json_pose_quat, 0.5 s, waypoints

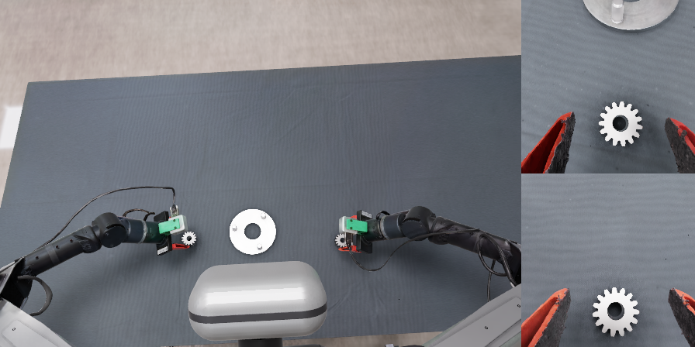R 343 -246 68, 11 63 -77, 99 -17 1, 64. L 382 204 69, 9 -63 -77, -99 -13 -1, 63. Camera 75 -12 1193, 39 -1 -92, -7 -100 -2
{"right": {"position": [0.343, -0.246, 0.068], "rotation": [0.218, -0.719, -0.606, -0.263], "gripper": 0.064}, "left": {"position": [0.382, 0.204, 0.069], "rotation": [0.216, 0.707, -0.622, 0.257], "gripper": 0.063}}

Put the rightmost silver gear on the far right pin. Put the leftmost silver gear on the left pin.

{"right": {"position": [0.339, -0.250, 0.022], "rotation": [0.213, -0.732, -0.590, -0.267], "gripper": 0.062}, "left": {"position": [0.380, 0.197, 0.020], "rotation": [0.220, 0.720, -0.605, 0.261], "gripper": 0.062}}
